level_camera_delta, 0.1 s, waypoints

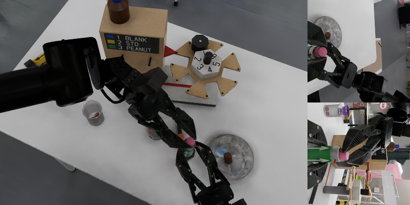R 85 723 225, -42 1 91, 91 -1 42, 32. L 87 671 222, 72 52 -46, -54 0 -84, 21. Camera 826, 0 90 44, 100 0 0

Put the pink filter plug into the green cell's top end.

R499500499500500499488 L500503499500500501488
